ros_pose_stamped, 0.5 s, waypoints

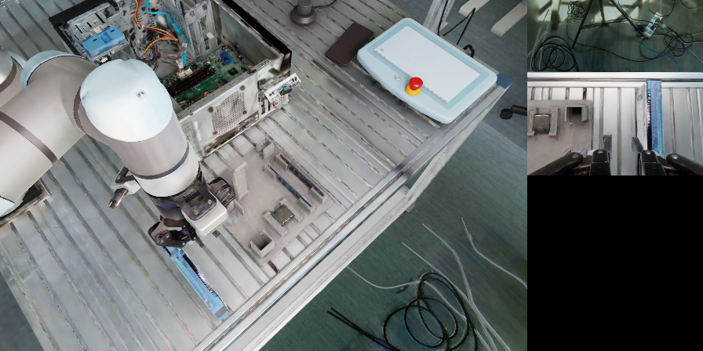R 440 263 179, 17 0 -98, 1 -100 0, 25. Camera 662 209 770, -36 29 -89, 65 76 -2
pose: {position: {x: 0.4403, y: 0.2626, z: 0.1792}, orientation: {x: -0.996, y: -0.005, z: -0.087, w: 0.001}}
gripper: {position: 0.0247}

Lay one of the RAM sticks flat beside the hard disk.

pose: {position: {x: 0.4186, y: 0.4525, z: 0.1690}, orientation: {x: -1.000, y: -0.013, z: -0.009, w: -0.001}}
gripper: {position: 0.0242}
